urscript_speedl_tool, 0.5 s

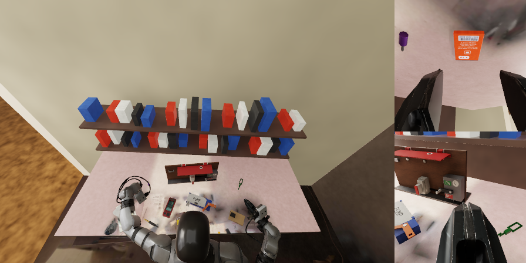R 291 838 294, -50 6 86, 87 1 50, 0. L -368 963 408, -29 88 37, -76 2 -65, 53. Camera 1021, 2 72 70, 100 -3 0

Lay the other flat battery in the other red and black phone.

speedl(in_tool([0.000, 0.000, 0.000, 0.00, 0.00, 0.00]), a=5) # right
rq_move(255) # right
speedl(in_tool([0.000, 0.001, 0.002, -0.01, 0.01, 0.02]), a=5) # left
rq_move(82) # left
